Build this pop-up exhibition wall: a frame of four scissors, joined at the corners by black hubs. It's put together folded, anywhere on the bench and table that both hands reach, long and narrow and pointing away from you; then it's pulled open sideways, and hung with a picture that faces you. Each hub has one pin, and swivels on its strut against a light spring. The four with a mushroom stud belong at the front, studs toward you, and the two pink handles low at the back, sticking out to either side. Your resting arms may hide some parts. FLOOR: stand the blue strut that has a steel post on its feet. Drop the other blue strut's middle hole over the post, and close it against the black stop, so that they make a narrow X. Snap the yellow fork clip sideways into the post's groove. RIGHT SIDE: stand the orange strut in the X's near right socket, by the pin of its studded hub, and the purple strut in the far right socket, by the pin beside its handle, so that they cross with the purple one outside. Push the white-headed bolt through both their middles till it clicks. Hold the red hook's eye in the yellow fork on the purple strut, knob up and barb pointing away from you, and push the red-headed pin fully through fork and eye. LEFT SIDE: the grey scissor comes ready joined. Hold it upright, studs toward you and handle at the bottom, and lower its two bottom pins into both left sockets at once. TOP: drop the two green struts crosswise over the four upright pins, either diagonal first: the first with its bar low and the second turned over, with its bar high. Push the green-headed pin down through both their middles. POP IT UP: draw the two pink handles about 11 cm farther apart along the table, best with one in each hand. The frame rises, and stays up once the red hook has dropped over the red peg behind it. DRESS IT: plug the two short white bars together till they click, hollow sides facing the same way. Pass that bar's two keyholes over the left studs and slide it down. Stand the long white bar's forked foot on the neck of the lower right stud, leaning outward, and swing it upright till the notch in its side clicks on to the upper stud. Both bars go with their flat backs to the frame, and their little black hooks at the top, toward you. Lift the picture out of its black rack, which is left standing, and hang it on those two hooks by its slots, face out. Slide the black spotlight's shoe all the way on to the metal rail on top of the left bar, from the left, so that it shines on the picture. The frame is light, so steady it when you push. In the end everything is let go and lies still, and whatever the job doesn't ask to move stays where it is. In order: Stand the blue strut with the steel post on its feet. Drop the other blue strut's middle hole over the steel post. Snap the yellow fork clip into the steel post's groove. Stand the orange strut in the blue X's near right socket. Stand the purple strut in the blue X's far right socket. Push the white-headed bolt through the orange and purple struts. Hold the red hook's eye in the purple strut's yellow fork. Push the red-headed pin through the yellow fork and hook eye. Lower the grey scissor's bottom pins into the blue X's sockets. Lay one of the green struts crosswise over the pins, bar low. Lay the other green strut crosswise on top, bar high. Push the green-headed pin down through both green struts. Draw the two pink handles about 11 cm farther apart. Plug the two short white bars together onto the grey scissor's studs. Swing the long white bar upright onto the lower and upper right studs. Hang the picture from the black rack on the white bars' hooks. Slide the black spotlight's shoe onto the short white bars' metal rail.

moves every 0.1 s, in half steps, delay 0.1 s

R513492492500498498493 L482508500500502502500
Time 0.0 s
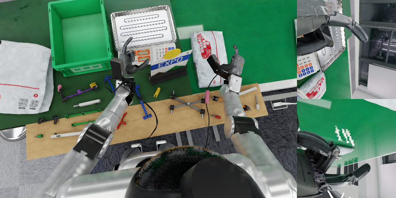C577 R605724361497575567562449560104e593683261 L491673341576463554557498418106e454667249

R524484483500498496493 L462516499498504504500
R555472462501496494480 L422538494494506513485
R573464447499492492483 L393550489494508519485
R591454435499492488480 L368560478493508527485
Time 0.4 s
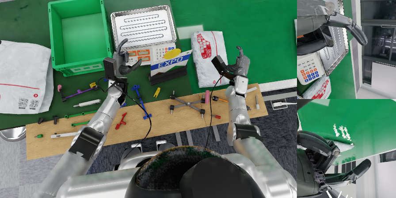C577 R614717355496574567558447562080e600687250 L478678341581470551553500415091e442672245

R595450431500490486486 L365558469492508533490
R597448429500490486478 L362558457489508539487
R599448432500490486483 L365556449486510545491
R595448433500490486488 L368552439484510550488
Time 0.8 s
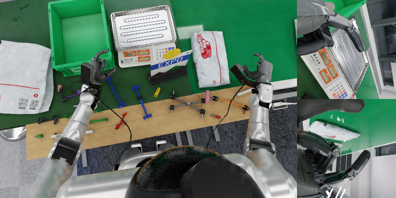C577 R630707344497574567550443565051e612687237 L456687334588491546546506412073e421676236

R595448435500490486495 L369548433483510554491
R582454444497492488500 L372546428481510560487
R570460452497494490500 L374542424478510562490
R546474467499494494500 L377534420478508564488
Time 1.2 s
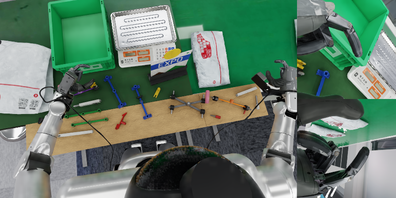C577 R647697332499574567541439568041e625682228 L432696321587532537536511407052e397671224

R529486479 L379530421476506566491
R513496490 L385520423476506566500
R504498497e517486492 L388512426478506564500
Re517486494 L403502436481504556500
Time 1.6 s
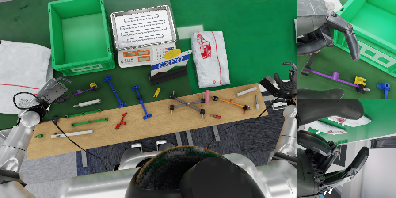C577 R652694328499574567539439569041e629679225 L409701306564573525526509404040e379658212

L414498443482502550500
L442498461488502535500
L463498473491502521500
L484500486495502509500
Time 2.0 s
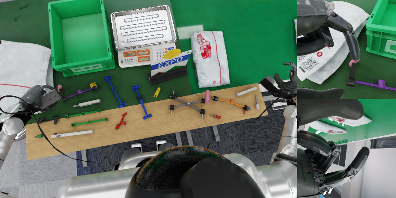C577 R652694328499575567538439569041e630678225 L395701297540590515522507403040e371646206

L493500495
hold
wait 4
L519508496500502500500
L537514494500506502500
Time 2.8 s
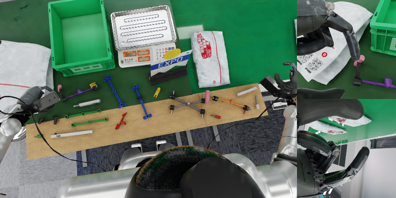C577 R652694328499575567538439569041e630678224 L394701296537592514521506402040e371645206

L576526489498512502500
L602536486500516502500
L625542483500520502500
L631542482498520502500
